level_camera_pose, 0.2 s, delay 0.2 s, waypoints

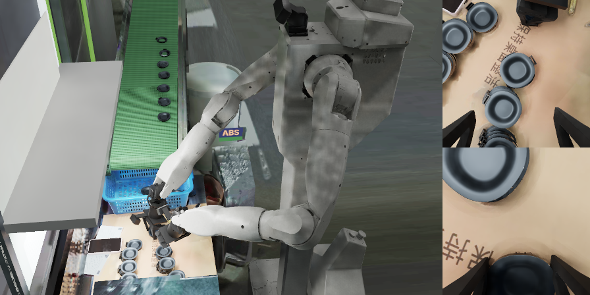R -292 1405 1416, -20 97 -15, -53 2 85, 58. L -195 1273 1251, -31 87 39, 80 2 59, 73. Base. Head -6 61. Camera 1418, 0 56 83, 100 0 0
R427851604480597485447502585058 L451818563469587539580502559073 B500500500 E500500

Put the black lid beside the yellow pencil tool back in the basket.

R431845602480597486447502585052 L451818563469586539580502560074 E500501
